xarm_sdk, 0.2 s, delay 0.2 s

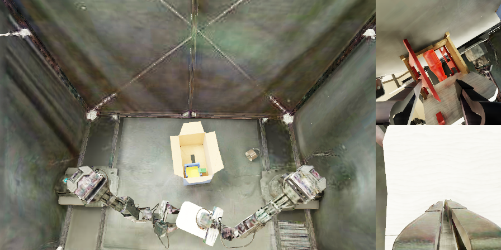R -165 -38 119, 24 68 -69, 94 -34 -1, 0. L -153 36 83, -5 -93 -36, 84 -23 50, 51. Camera -234 23 1239, 44 -1 -90, 2 -100 1
right.set_servo_cartesian([-164.7, -37.9, 119.3, -178.9, -46.2, 69.1])
right.set_gripper_position(0)
left.set_servo_cartesian([-152.6, 36.3, 82.9, 125.9, 52.3, 26.8])
left.set_gripper_position(825)

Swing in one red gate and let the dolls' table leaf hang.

right.set_servo_cartesian([-163.2, -43.5, 110.5, -179.9, -44.9, 69.5])
left.set_servo_cartesian([-126.3, 14.9, 85.7, 125.1, 52.5, 30.9])
left.set_gripper_position(839)
